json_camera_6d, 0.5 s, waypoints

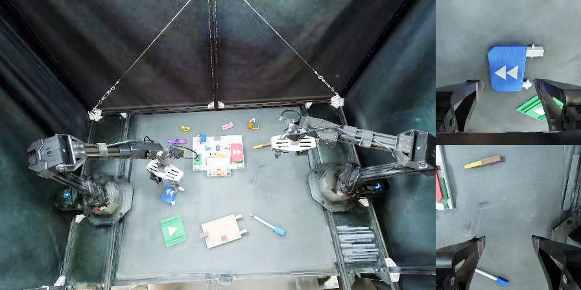R 262 42 951, 0 44 90, 100 -1 0, 62. L -203 174 1023, 6 69 72, 89 29 -35, 64. Camera 1036, -2 -43 -90
{"right": {"position": [0.262, 0.042, 0.951], "rotation": [-0.007, -0.899, 0.437, 1.000, -0.008, 0.000], "gripper": 0.062}, "left": {"position": [-0.203, 0.174, 1.023], "rotation": [0.448, -0.665, 0.597, 0.892, 0.287, -0.349], "gripper": 0.064}}

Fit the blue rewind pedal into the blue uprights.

{"right": {"position": [0.264, 0.043, 0.955], "rotation": [-0.007, -0.901, 0.434, 1.000, -0.015, -0.015], "gripper": 0.062}, "left": {"position": [-0.205, 0.189, 1.032], "rotation": [0.461, -0.652, 0.602, 0.886, 0.300, -0.354], "gripper": 0.064}}
